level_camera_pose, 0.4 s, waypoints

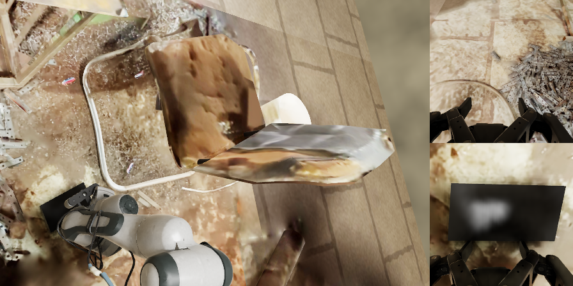R 654 1374 268, 0 100 0, 78 0 63, 89. L -297 973 -88, -19 87 45, 93 2 37, 89. Camera 1376, 65 67 37, 71 -70 0
R663843317500600500578500563089 L426743228481587545593502537089

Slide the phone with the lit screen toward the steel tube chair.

R655844323500600499592500539089
